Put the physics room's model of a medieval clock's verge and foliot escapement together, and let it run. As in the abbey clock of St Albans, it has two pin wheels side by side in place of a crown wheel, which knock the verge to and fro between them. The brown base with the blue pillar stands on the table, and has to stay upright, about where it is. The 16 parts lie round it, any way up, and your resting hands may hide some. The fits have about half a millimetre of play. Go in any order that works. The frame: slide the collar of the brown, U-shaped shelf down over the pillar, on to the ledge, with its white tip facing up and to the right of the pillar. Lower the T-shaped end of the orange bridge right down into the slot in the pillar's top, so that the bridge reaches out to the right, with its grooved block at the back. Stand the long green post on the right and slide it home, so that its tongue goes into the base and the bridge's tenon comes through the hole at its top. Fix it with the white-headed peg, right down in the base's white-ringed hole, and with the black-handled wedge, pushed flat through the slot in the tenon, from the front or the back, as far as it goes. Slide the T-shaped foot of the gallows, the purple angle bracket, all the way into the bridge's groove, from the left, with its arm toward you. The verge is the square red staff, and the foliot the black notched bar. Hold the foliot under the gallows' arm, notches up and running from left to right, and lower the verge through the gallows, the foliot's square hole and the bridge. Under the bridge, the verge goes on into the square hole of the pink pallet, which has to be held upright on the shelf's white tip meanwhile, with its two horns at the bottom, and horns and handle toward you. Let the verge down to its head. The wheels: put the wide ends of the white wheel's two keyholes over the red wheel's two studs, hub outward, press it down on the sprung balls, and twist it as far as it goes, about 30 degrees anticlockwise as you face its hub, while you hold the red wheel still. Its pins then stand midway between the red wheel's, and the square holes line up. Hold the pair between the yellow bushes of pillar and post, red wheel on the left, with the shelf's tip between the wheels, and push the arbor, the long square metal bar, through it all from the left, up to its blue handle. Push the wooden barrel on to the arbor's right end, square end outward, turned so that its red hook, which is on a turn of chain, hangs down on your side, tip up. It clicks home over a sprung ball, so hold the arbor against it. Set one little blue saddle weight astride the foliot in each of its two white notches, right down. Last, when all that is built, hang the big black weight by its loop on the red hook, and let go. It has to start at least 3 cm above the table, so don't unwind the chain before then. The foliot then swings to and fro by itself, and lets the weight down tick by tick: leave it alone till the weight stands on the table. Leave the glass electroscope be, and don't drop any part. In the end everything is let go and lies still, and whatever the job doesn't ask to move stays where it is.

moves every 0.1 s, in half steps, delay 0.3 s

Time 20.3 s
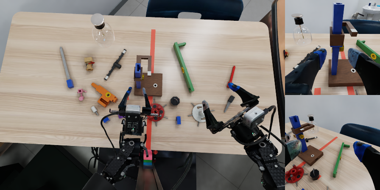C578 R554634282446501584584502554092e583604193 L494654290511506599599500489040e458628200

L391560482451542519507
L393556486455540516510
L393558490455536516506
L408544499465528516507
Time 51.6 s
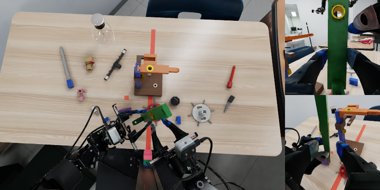C578 R509634261451514586586522546031e577608188 L506643265586467540546513412032e439624211

R496506496
R498504496
hold
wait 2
R492504508502498498500
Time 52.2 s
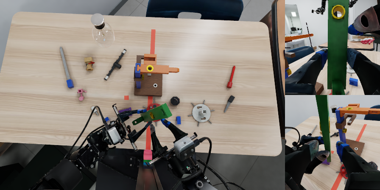C578 R509635260450514586586522546031e577609188 L506643265586467540546513412032e439624211

R487506515
R491502514
R493500514
R493500514
R493500514
R493500512
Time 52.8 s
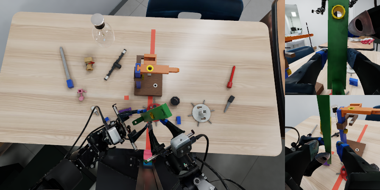C578 R507636262449514585586521547031e575611189 L506643265586467540546513412032e439624211

R493500512
R493500514
R497500510502500500470
R498498504502500500470
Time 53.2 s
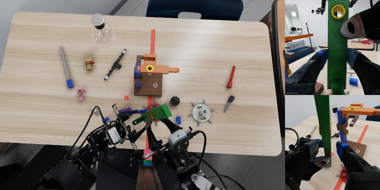C578 R505636265449514585586521547031e574613190 L506643265586467540546513412032e439624211

R500498502502500500483
R500498502502500502490
R500498502500500502490
R500498502500500500490
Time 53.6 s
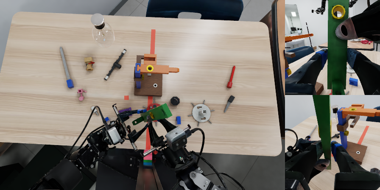C578 R504637266449514585585520548012e573614191 L506643265586467540546513412032e439624211

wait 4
L500500500500500500514
hold
hold
L500502500500500500494
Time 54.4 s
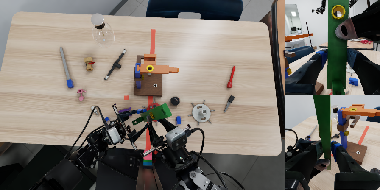C578 R504637266449514585585520548012e573614191 L506643265586467540546513412032e439624211

hold
L502502500500500500504
L502502500500500502505
hold
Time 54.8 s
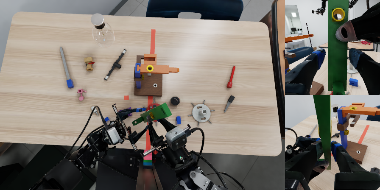C578 R504637266449515585585520548012e573614191 L506643265585466540546513412040e439624211

hold
hold
hold
L490504495
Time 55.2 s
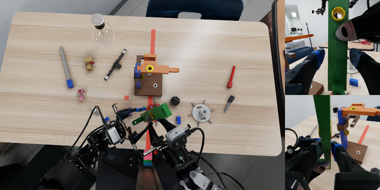C578 R504637266449514585585520548012e573614191 L506643265585466540546513412043e438624211

L480508491
L457518482
L441526475
R522502509500504498490 L428520494490492507508
R543504520498510496490 L421506516486486509508
R572510534498516492490 L404484545483478513517
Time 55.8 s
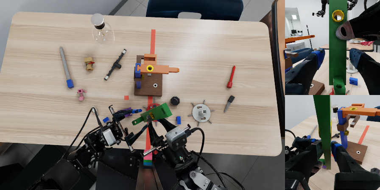C578 R504637266449514585585520548012e573614191 L501644263585464539546514412043e437623211

R588514541497520490490 L393472562479474515513
R605524553497524486490 L385464570479472517520
R613534558495528484490 L387464568479474517514
R604552569493532484490 L397466561479476517518
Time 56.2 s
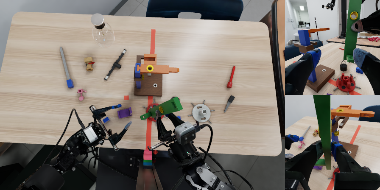C578 R514637271456516588589519541012e576612192 L485643269581473552556508417059e429617208

R590560579495534484490 L407470557481478517511
R556578583495534484490 L430476542485484513511
R528588583495534486490 L446482533488488509506
R504584570495526490490e415564552 L473492515494496504500
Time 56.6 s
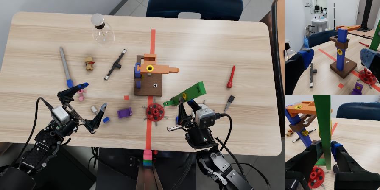C578 R533645283475522594597512523012e576612195 L464636283570490571571502430084e419606207

R495572558496522492490e418548550 L490498503
R490552539496516494490
R485534527498510496490
R475520513
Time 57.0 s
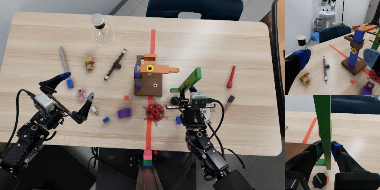C578 R538662298499527596600502501012e563624204 L455633289565497576576501435092e415600208

R468516504
R478510499
R490506499
R500504500
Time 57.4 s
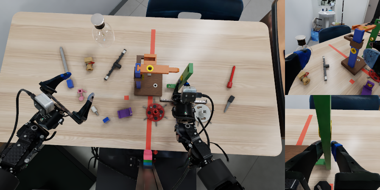C578 R536666302504527596600501496012e556627209 L455633289565497576576501435092e415600208

R500504500
R500504500
R500504498
hold
hold
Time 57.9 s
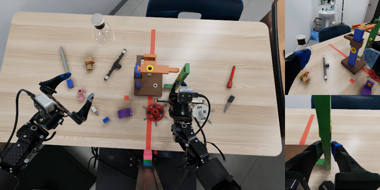C578 R534667302504527596600501496012e554628209 L455633289565498576576501435092e415600208

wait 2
R496504500
R492504500500498500490
R490502501
R490500501502498500490
R488500501
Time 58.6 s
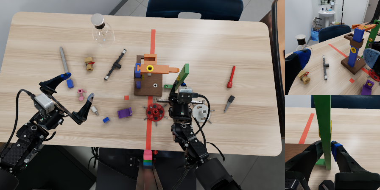C578 R533668302504528596600500496012e554628210 L455633289565498576576501435092e415600208

R486500503
R486500503
R486500501
R490500501e486502495
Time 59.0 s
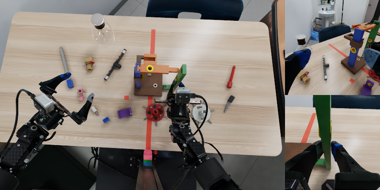C578 R531668302503527596600500497012e553628210 L455633289565498576576501435092e415600208

R494500500e490502495
hold
R504502500
R504502500
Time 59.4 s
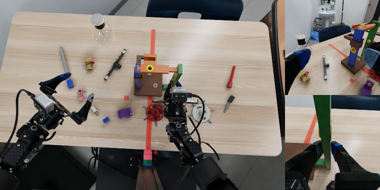C578 R529668302502527596600500498012e551628210 L455633289565498576576501435092e415600208

R504500500
hold
hold
hold
hold
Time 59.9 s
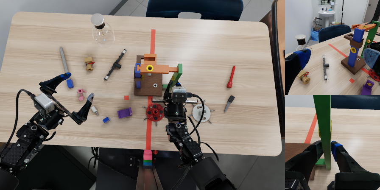C578 R529668302502527596600500498012e550628210 L455633289565498576576501435092e415600208

R496500498500498502490
R492500496
R488500499
R482500499
R482500501
R480498501
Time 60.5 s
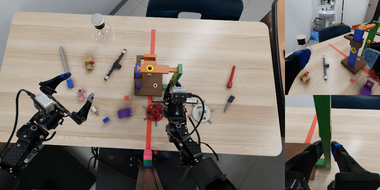C578 R529668302502527596600501498012e550628210 L455633289565498576576501435092e415600208

R476498499
R474500499
R472500501
R472498501
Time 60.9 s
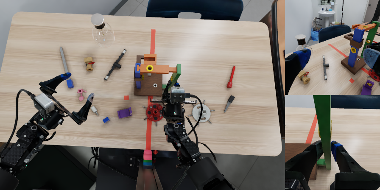C578 R527668302504527596600501496012e549629210 L455633289565498576576501435092e415600208

R478498501
R478498501
R474498501
R474498501
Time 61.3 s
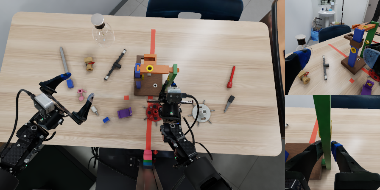C578 R524668302503527596600501496012e547629210 L455633289565498576576501435092e415600208

R482498501
R488498501
R488498501
R488500501
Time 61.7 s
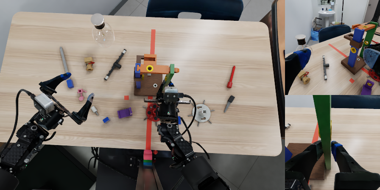C578 R522668302503527596600501496012e546629211 L455633289565498576576501435092e415600208

R488498501
R492498500
R494500500
R496500500
R496500500
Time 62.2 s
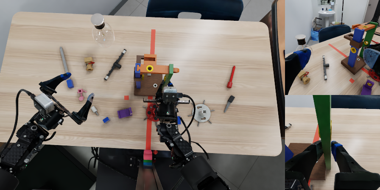C578 R521668302503527596600501497012e546629211 L455633289565498576576501435092e415600208

R496500500
R496500500
R496500500
R496500500
hold
R498500500500500500514 L498514498488490501500
R500500500 L496526494476480501500
R500500500500500500506 L499540488466474502490
R510500501 L499550484458468502490
R510500501500504498504 L499554480452464500488
R508500502500504500506 L501554478452464498493
